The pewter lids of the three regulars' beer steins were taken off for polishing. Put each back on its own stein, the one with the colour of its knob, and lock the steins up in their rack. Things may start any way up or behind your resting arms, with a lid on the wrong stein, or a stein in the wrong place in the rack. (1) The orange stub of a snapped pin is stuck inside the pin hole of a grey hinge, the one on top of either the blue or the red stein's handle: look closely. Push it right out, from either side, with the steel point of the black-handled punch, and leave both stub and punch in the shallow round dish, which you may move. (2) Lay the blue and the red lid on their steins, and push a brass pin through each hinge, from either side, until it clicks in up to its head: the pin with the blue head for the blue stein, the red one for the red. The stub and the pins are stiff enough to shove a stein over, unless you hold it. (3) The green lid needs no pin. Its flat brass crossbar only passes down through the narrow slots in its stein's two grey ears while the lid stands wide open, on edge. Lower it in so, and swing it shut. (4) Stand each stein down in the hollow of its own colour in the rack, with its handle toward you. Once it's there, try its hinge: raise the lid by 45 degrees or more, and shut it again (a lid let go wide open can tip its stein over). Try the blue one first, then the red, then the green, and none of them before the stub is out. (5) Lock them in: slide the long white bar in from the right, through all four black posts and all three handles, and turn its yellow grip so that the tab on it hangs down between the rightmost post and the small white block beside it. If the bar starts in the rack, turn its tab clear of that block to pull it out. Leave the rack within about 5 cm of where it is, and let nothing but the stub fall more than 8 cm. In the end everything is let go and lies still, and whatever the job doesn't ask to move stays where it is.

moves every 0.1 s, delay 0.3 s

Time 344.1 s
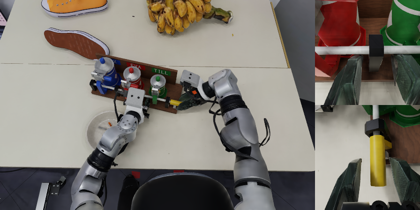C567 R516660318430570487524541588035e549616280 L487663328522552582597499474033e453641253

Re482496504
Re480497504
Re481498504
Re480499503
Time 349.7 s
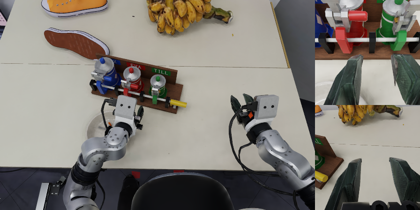C567 R559630314482528594598509516035e589611230 L483647313522553582597499474033e448640249

R514494492505504495500
R512494494504503496500
R509495494503503497500
R509496494503503497500
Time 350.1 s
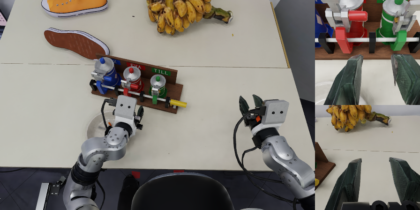C567 R564629312488524596599506511035e589613226 L483647313522553582597499474033e448640249

R509497494503503497500
R509497494503503496500
R507498494502502496500
R505498496501501497500
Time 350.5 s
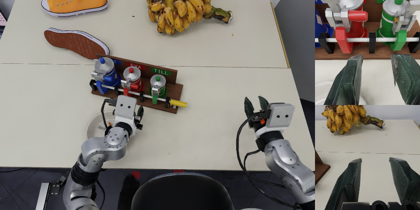C567 R567628311493521597600504507035e588614223 L483647313522553582597499474033e448640249

R503498497
R502499497
R502500497
R501501497
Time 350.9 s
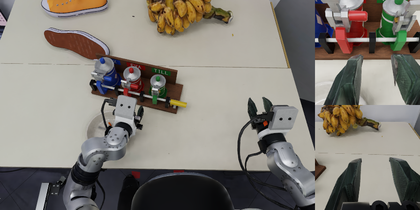C567 R569627310495519598600502505035e588614222 L483647313522553582597499474033e448640249

R501501497
R501500498
hold
hold
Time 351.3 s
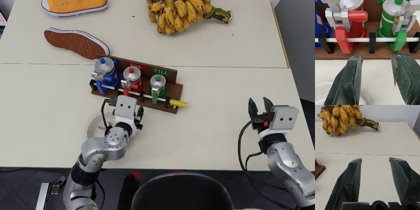C567 R569627310495520598600501505035e588614221 L483647313522553582597499474033e448640249

hold
hold
L485497501500502500500
L471494502500503500500
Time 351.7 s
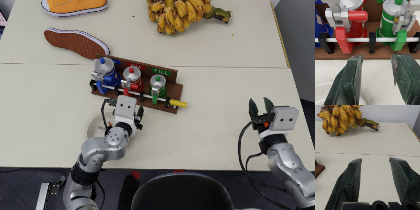C567 R569627309495520598600500505035e588614221 L483647313522553582597499474033e446639248

L461493504500504500500
L460492505500504499500
L457491506500503499500
L457490506501503499500
L471493505
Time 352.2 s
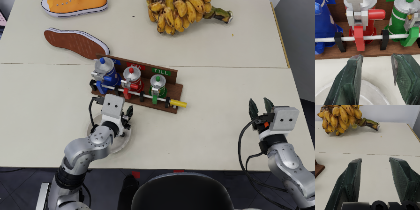C567 R569627309495520598600500505035e588614221 L474645313526554580595499469033e440635245

L471493506502501499500
L466492506501502499500
L454491506501502501500
L468493505
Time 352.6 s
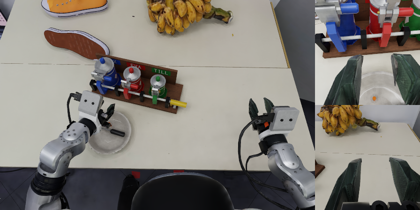C567 R569627309495520598600500505035e588614221 L461643314532553579593498464033e433628239

L468492505502501500500
L464492505501502500500
L456492505501501501500
L467494504
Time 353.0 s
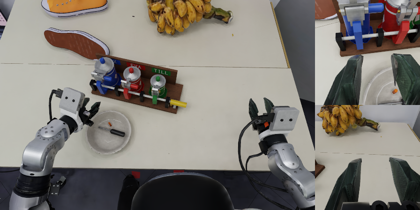C567 R569627309495520598600500505035e588614221 L450641314535553577592497460033e430622236

L473496503501501501500
L476496502
L475496502500501501500
L479497501
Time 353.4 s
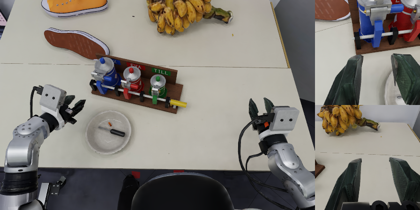C567 R569627309495520598600500505035e588614221 L440638315537552577591497458033e428618236

L481497501
L484499500
L485498501500500502500
L486498501
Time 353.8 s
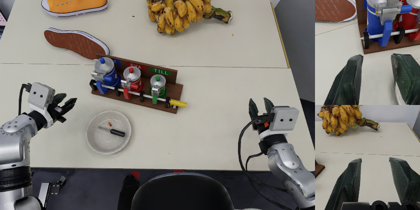C567 R569627309495520598600500505035e588614221 L433637316539552576590497456033e428616237

L486498500
L486498499500500501500
L489498500
L492499500
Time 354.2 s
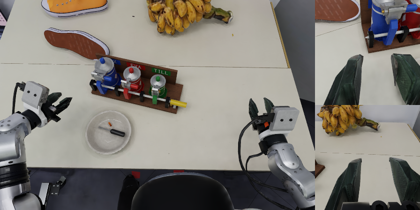C567 R569627309495520598600500505035e588614221 L430637316539552576589497455033e428615239

L494500499
L495499499
L495499499
L495499499
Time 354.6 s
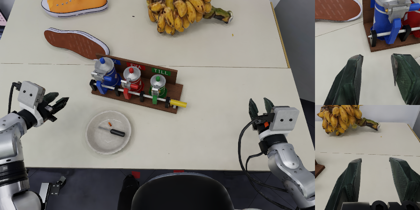C567 R569627309495520598600500505035e588614221 L429637316540552576589497454033e428615239

L497499499
L498499500
L498499500
hold
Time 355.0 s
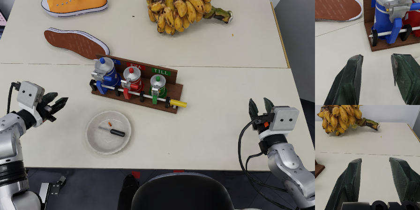C567 R569627309495520598600500505035e588614221 L428637316539552576589498455033e428615239

hold
hold
hold
hold
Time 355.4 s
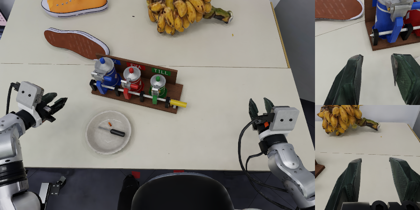C567 R569627309495520598600500505035e588614221 L428637316539552576589498455033e428615239

hold
hold
hold
hold
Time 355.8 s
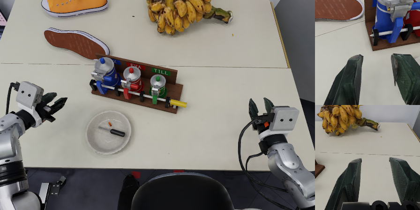C567 R569627309495520598600500505035e588614221 L428636316539552576589498455033e428615239

hold
hold
hold
hold
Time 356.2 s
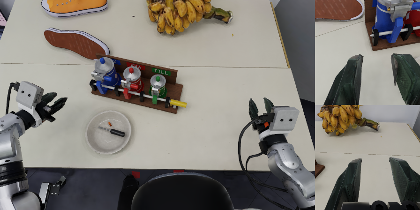C567 R569627309495520598600500505035e588614221 L428636316539552576589498455033e428615239

hold
hold
hold
hold
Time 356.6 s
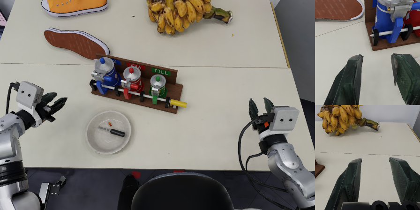C567 R569627309495520598600500505035e588614221 L428636316539552576589498455033e428615239

done
